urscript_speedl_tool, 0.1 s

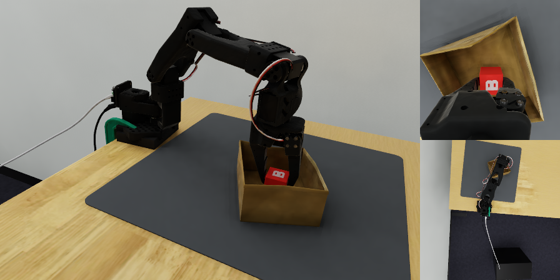R 106 244 385, 1 100 -1, 93 -1 -38, 29. Camera 275, 2 44 90, 100 -5 0

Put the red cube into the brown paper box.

speedl(in_tool([0.002, -0.016, 0.006, 0.20, 0.08, 0.00]), a=5)
rq_move(162)
